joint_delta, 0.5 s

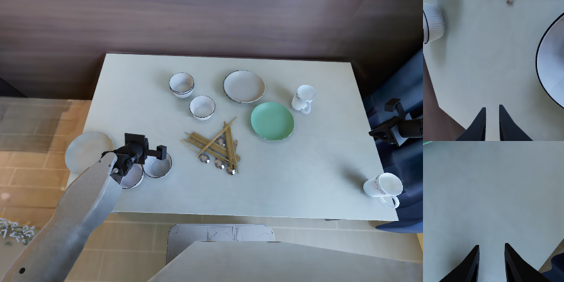R joints 6 -34 -20 89 26 -34 79, 487 -532 172, 34 30 -89, 60 -80 -4, 24. L joints -20 39 -10 -113 -56 15 41, 458 298 127, 64 -8 -76, -75 9 -65, 13. Torso joints -442. Base. Head 0 67. Camera 159 60 841, 39 -1 -92, 1 -100 1

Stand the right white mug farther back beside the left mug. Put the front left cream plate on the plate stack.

R566483455515456533500501 L408528580486543482457501 B500500500 E500501
